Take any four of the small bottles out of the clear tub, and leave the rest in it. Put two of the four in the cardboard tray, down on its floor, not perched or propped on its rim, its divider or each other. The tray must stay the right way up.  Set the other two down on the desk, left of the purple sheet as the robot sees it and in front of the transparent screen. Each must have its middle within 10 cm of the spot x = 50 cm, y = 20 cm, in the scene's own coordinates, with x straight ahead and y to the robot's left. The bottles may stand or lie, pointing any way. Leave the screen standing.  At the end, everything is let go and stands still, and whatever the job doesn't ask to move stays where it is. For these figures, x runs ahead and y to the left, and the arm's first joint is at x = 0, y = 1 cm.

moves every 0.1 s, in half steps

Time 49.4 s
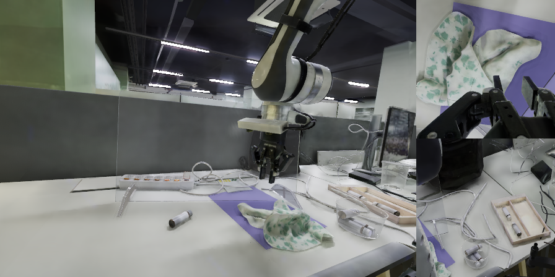C506 R549543378497600503442496581031e570397296

R690488494508522501500
R689492495507522499500
R686496498506522500500
R683498501507520502500
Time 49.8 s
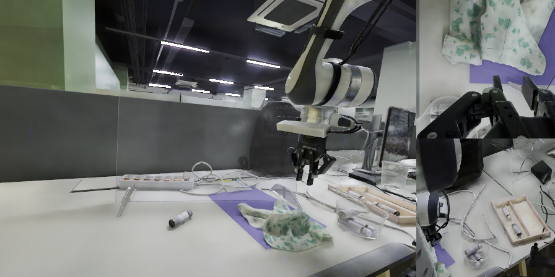C506 R579543379497600506452493588031e576396294

R676502502507520502500
R670510504505520503500
R641526508504516502500
R617540516503512503500
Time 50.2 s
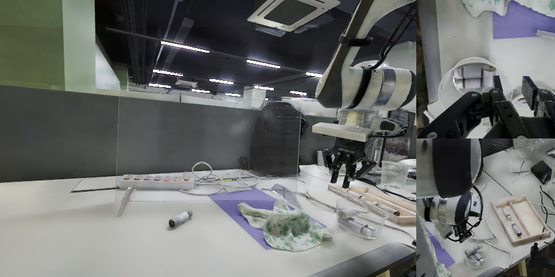C506 R605544378497600509462491592031e582397296

R580552516503508503500
R556558515
R534556515
R525548513
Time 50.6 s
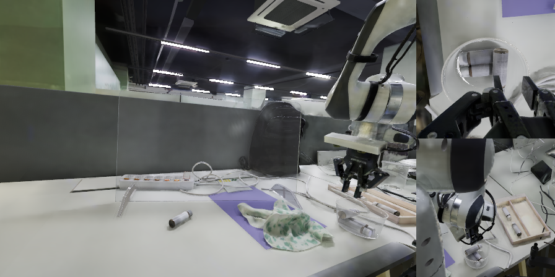C506 R614552379496600509465490593031e588401303

R515532511
R511516509
R507504508
R505498506
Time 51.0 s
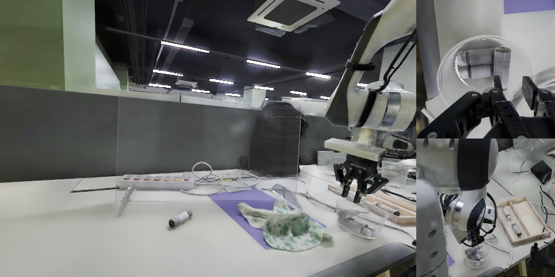C506 R615555380496600509465490593031e590403306

R505496506
R505496503
hold
hold
